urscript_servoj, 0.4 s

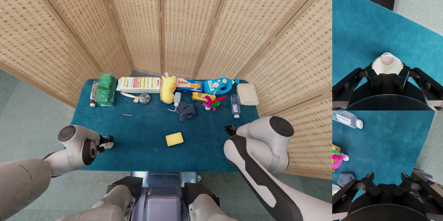R joints 4 -18 -18 -156 -9 139 18, 376 -342 172, 0 0 -100, -94 -35 0, 85. L joints 18 -3 9 -167 3 164 133, 302 398 57, -1 0 -100, -43 90 1, 71. Camera 253 2 853, 37 3 -93, 9 -100 0
servoj([0.0670, -0.3104, -0.3178, -2.7277, -0.1553, 2.4255, 0.3087]) # right
rq_move(1) # right
servoj([0.3082, -0.0570, 0.1539, -2.9187, 0.0526, 2.8540, 2.3185]) # left
rq_move(43) # left

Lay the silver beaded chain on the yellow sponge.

servoj([0.0670, -0.3104, -0.3178, -2.7277, -0.1553, 2.4255, 0.3100]) # right
rq_move(0) # right
servoj([0.3074, -0.0644, 0.1545, -2.9260, 0.0471, 2.8621, 2.3234]) # left
rq_move(0) # left
